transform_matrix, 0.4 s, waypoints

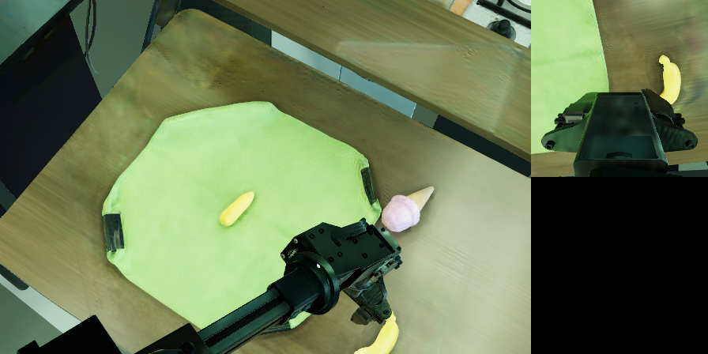R 310 -104 57, 1 4 -100, -17 -98 -4, 45. Camera 105 -140 756, 36 23 -91, 55 -84 0
matrix: 0.985 -0.174 0.010 0.310 -0.174 -0.984 0.041 -0.104 0.003 -0.042 -0.999 0.057; gripper: 0.045

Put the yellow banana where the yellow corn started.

matrix: 0.982 -0.187 0.004 0.297 -0.187 -0.982 0.016 -0.163 0.001 -0.016 -1.000 0.052; gripper: 0.046
